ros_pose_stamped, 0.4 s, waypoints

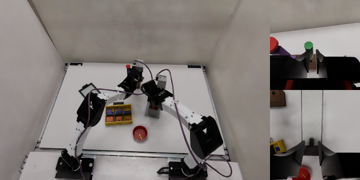R 369 -134 151, 70 -14 -70, -19 -98 0, 32. L 569 -21 152, 97 -16 -20, -17 -99 0, 16. Camera -127 -36 968, 56 3 -83, 4 -100 -1
right_pose: {position: {x: 0.3695, y: -0.1335, z: 0.1509}, orientation: {x: 0.919, y: -0.089, z: 0.382, w: 0.038}}
right_gripper: {position: 0.0320}
left_pose: {position: {x: 0.5690, y: -0.0215, z: 0.1516}, orientation: {x: 0.772, y: -0.063, z: 0.630, w: 0.054}}
left_gripper: {position: 0.0156}

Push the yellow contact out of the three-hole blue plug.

right_pose: {position: {x: 0.3695, y: -0.1335, z: 0.1509}, orientation: {x: 0.919, y: -0.090, z: 0.382, w: 0.037}}
right_gripper: {position: 0.0313}
left_pose: {position: {x: 0.5678, y: -0.0197, z: 0.1470}, orientation: {x: 0.775, y: -0.063, z: 0.626, w: 0.052}}
left_gripper: {position: 0.0000}
